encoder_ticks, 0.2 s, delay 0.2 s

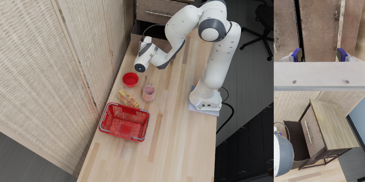R joints -6 6 3 -144 -84 109 105, 429 -202 223, 3 -94 -34, 2 34 -94, 79. Camera 252 772 1226, 13 -51 -85, -97 -26 0
1985,2119,2078,405,1090,3293,3246,79

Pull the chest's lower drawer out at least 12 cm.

1990,2091,2083,387,1122,3278,3218,80
